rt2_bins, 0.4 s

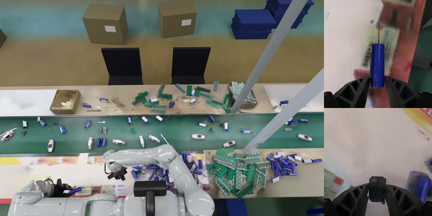R 235 208 44, -9 -5 -99, 54 -84 0, 24. L 153 522 35, 13 -40 -91, -95 -30 0, 21. Camera -89 -37 1340, 55 -2 -83, -2 -100 1

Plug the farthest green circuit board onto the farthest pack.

0 133 132 131 129 131 70 191 132 109 136 134 132 137 255
